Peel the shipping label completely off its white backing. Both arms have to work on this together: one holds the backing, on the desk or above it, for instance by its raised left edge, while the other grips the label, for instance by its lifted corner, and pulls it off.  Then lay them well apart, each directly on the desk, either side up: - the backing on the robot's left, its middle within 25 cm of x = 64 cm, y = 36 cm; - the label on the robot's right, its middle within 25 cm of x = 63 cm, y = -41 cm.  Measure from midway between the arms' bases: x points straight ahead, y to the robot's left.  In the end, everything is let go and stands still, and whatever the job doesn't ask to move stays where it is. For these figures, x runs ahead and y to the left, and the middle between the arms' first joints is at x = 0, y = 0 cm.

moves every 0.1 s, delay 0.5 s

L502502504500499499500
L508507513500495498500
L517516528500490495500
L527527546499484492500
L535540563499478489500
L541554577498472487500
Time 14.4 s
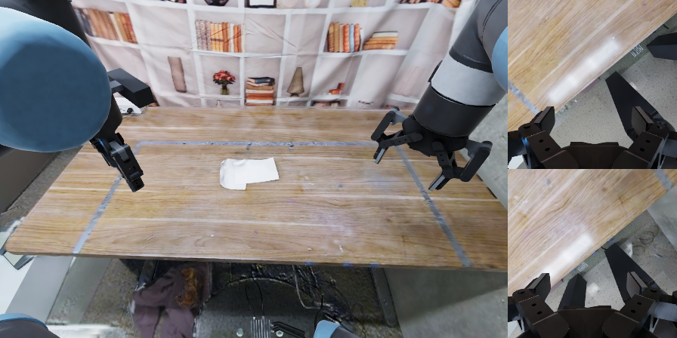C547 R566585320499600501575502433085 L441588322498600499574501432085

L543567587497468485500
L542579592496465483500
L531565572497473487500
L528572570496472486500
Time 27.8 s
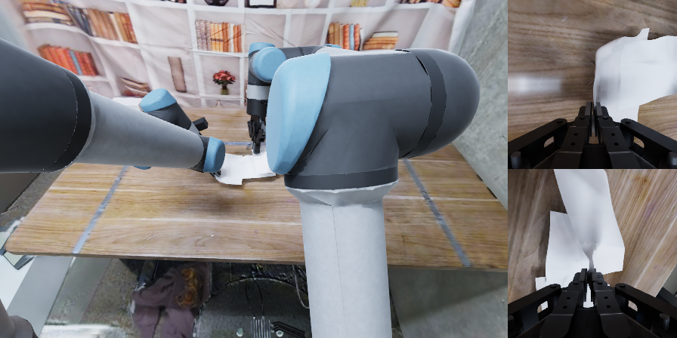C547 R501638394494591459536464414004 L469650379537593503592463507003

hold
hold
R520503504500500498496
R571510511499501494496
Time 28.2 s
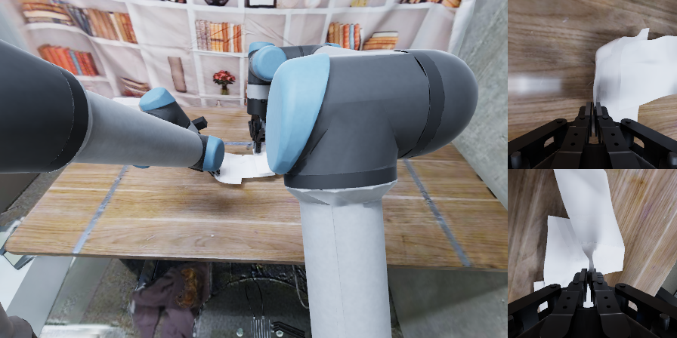C547 R501637393495591458535462414004 L468650379537593503592463507003

R637519514497503490496
R629518512497503490496
R603514508497503493496
R630515500496503491496
R649515492494504490496
R628513491495503491496
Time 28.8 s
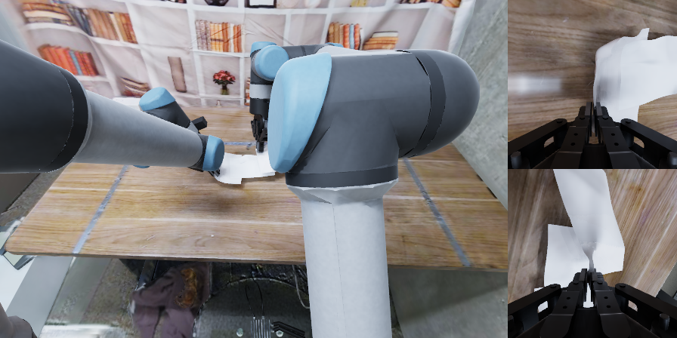C547 R507638395497591458535462414004 L468650379537593503592463507003

R616510488495503492496
R577506490497502495496
R548502493498501497496
R527500495
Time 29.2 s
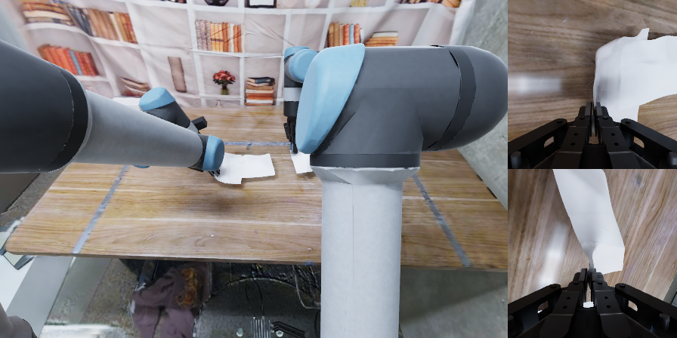C547 R537642397503589455529457415004 L468650379537593503592463507003

R514499497
R507498498
R504498499
R503498499
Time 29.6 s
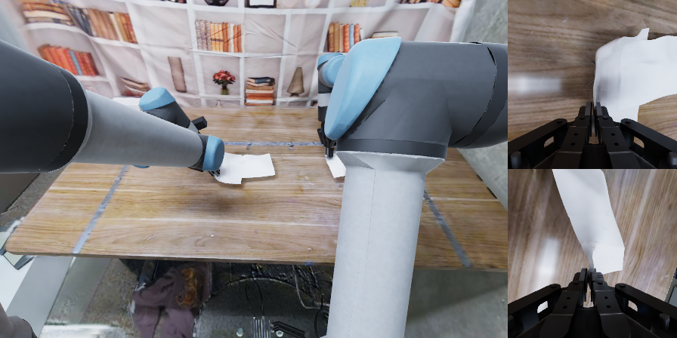C547 R565646395508587451524451416004 L468650379537593503592463507003

R501498500
hold
hold
hold
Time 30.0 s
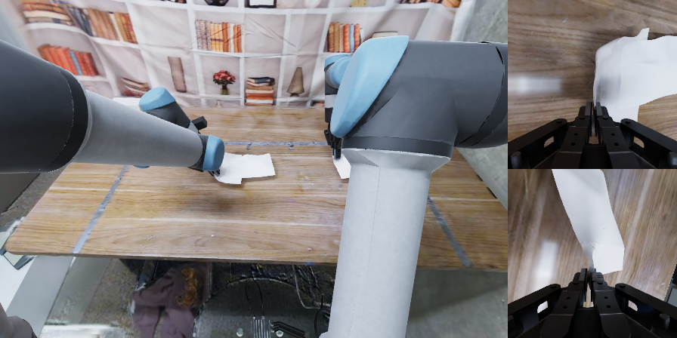C547 R569646395509587451524450417004 L468650379537593503592463507003

hold
hold
L488501504
L456503514
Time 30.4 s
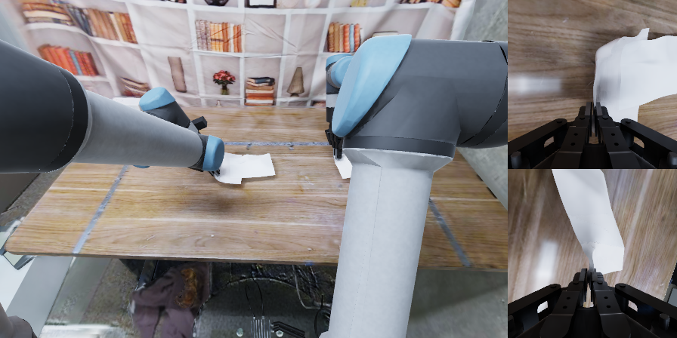C547 R570645394509587451524450416004 L468650379537593503592463507003

L411505525
L365507530
L381507525
L361507519
L397506510
L391506504
L407505500
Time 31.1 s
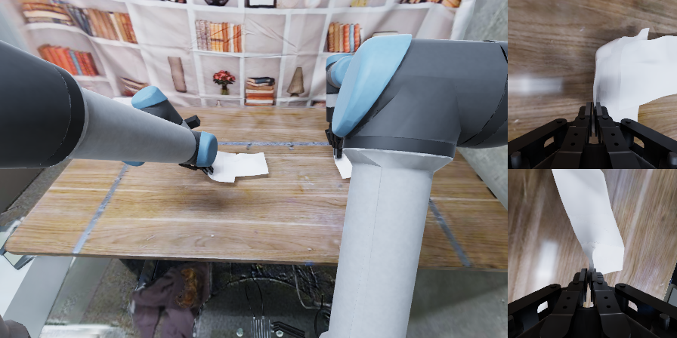C547 R570645394509587451524450416004 L459650382537593503592463507003

L431504498
L455503498
L475502498
L488502499
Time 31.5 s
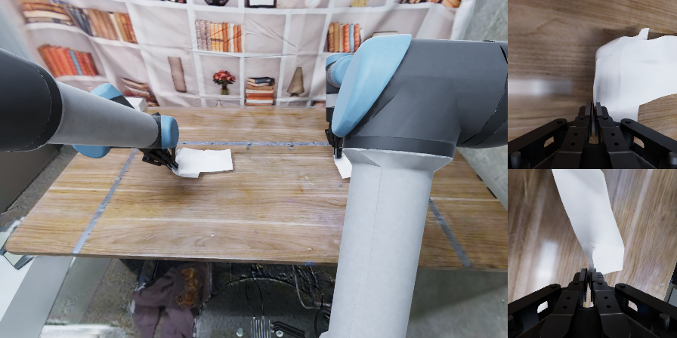C547 R570645395509587451524450416004 L429652387537593503593463507003

L494501499
L497501500
hold
hold
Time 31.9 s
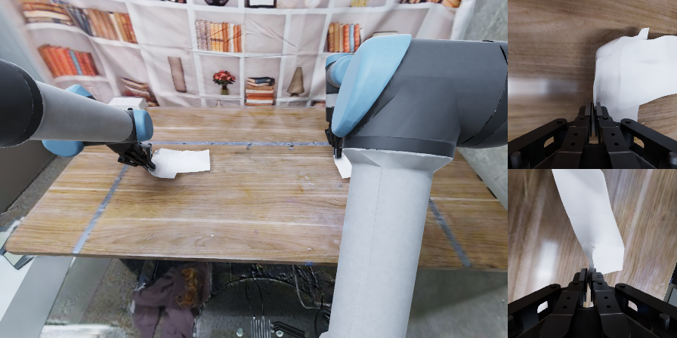C547 R570645395509587451524450416004 L411652387537593503592463507003

L502500500
L502500500
L502500500
L502500500
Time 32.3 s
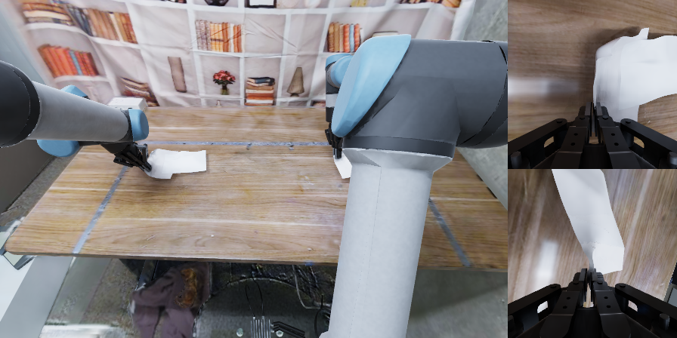C547 R570645394509587451524450416004 L408653387537593503592463507003

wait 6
R501506500 L500502500
R501512500 L500505500
R501518500 L500508500
R500521499 L500510500
R500523499 L500511500
R500523499 L500512500
R500520499 L500510500
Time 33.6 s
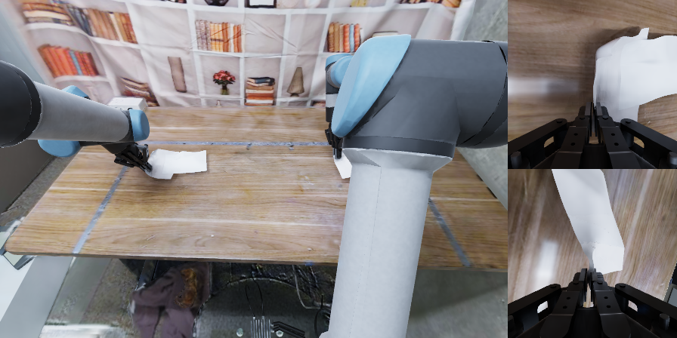C547 R570646395509587451524450416004 L409653387537593503592463507003

R500517499 L500509500
R501512499500500500540 L500507499500500500540
R501508499500500500540 L500505499500500500540
R500505499500500500540 L500503499500500500540
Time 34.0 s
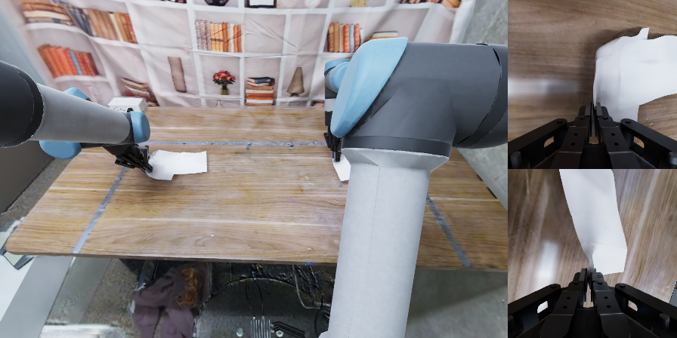C547 R570650395509587451524450416004 L409654387537593503592463507003

R500503499500500500540 L499502500500500500540
R500497502500500500540 L497496500500500500540
R499491505500500500540 L495491500500500500540
R499485508500500500540 L493485499499500500540
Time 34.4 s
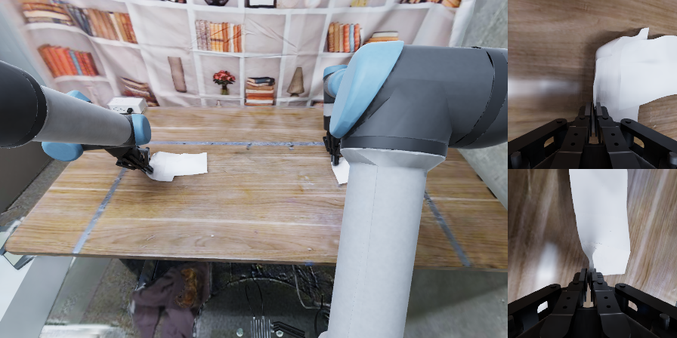C547 R570654395509587451524451416004 L409656387537593503592463507003

R498481511500500500540 L491480500500500500540
R498479512500500500537 L490476500500500500532
R497478513500500500526 L489474501500500500519
R497477513500500500511 L489473501501500500506
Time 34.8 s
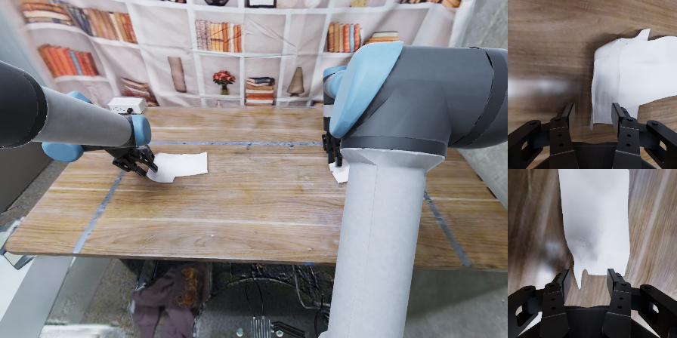C547 R570654395509587451524451416043 L409656387537593503592463507042

R497477513 L489473501
R497481511 L490477502
R498486508 L493483502
R498491505 L495488502
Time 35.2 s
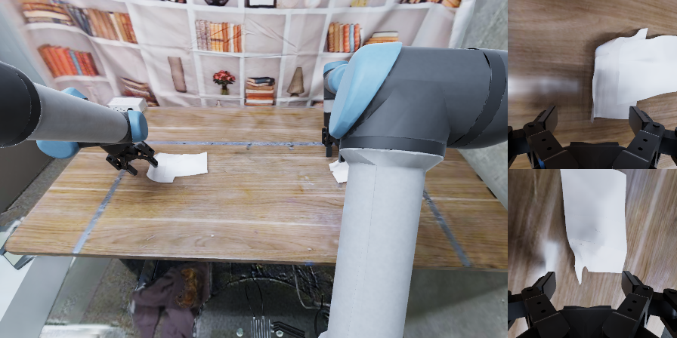C547 R570651397509587451524450416078 L407653386537593502592462507081

R498494503 L496492502
R498496502 L497494502
R499498501 L498495502
L498495502
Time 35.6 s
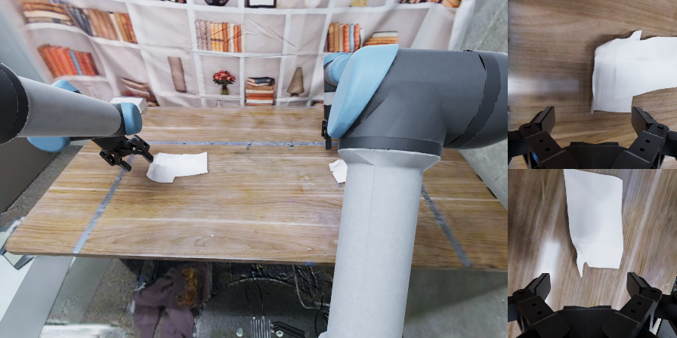C547 R569646399509587451524450416084 L405648386538593502592462507085

L499497501
L499498501
hold
hold
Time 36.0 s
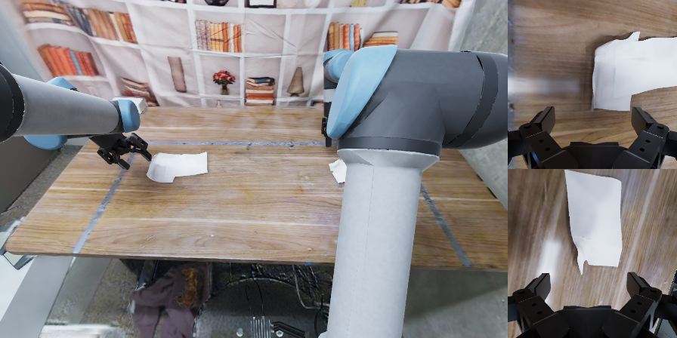C547 R569644400509587451524450416084 L404647386538593503592462507085

hold
hold
hold
hold
